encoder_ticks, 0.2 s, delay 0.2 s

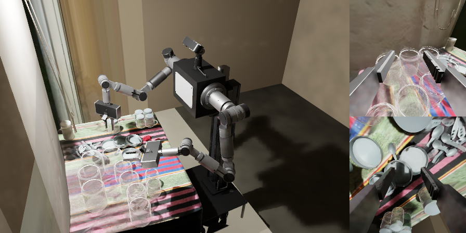R joints 157 -104 -79 -58 -19 121 -43, 582 -227 173, 4 0 -100, 65 -76 3, 41. L joints -87 -78 124 -133 1 46 -9, 598 192 274, 83 -52 -21, -53 -85 1, 45. Torso joints 652. Base. Head 0 52. Camera 899 1370 1335, -36 -74 -56, -90 44 0
3837,865,1153,1385,1831,3429,1560,41,1062,1155,3455,533,2061,2571,1943,45,652,0,0,2048,2048,2639

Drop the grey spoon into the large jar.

3754,807,1116,1504,1852,3273,1563,40,1062,1155,3455,533,2061,2571,1943,43,652,0,0,2048,2048,2637
